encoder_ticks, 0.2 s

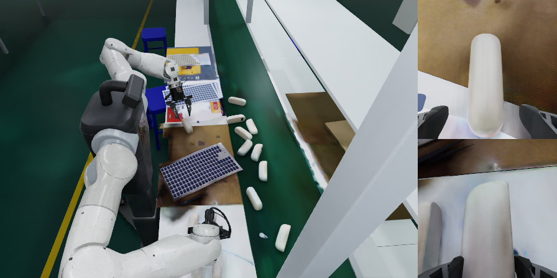R joints -38 3 9 -118 37 9 45, 282 -231 57, 10 59 -80, 99 -17 0, 37. L joints 13 26 19 -95 -35 -21 -63, 186 446 53, 21 -56 -80, -94 -35 0, 57. Camera 245 -683 995, 5 70 -71, 100 -7 0
1621,2086,2147,710,2466,2147,2556,37,2198,2346,2266,963,1653,1812,1326,57

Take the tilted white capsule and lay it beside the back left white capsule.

1615,2079,2142,716,2462,2141,2547,23,2199,2337,2281,957,1659,1814,1346,56
